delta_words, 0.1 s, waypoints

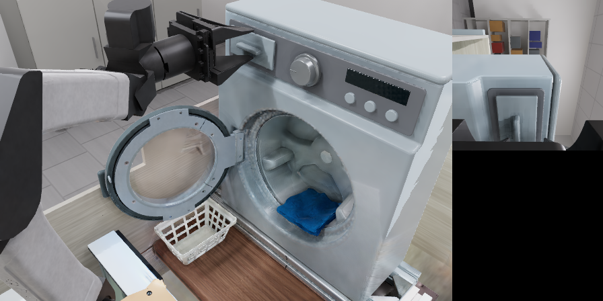R 32 250 617, 75 -2 66, -1 -100 -1, 43. Camera 688, 0 60 80, 100 0 0

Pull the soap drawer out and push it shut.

R left 3 down 5 away 10 tipnear 2 ccw 1 tipleft 1 open 1
